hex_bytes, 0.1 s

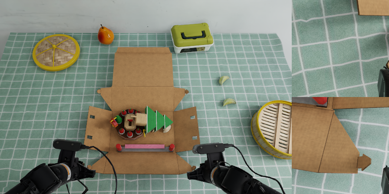R 190 765 140, -11 94 31, 99 7 14, 0. L -214 761 148, 12 94 33, 98 -7 -16, 0. Camera 851, 0 88 47, 100 0 0

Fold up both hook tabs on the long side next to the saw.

805801803800800800FFD800800800800800800FFF
